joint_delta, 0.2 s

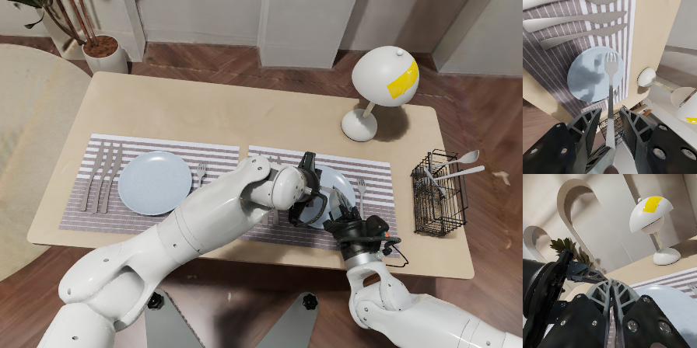R joints -26 -15 -22 -117 99 -49 -13, 474 -215 185, 97 24 -6, 17 -83 -53, 4. L joints 37 -84 -32 -81 -155 -33 57, 495 -185 159, 38 -57 -73, 82 -17 55, 28. Camera 148 9 849, 48 -7 -88, 1 -100 9

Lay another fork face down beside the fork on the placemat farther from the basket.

R500500500500500500500496 L501495500511500505495501
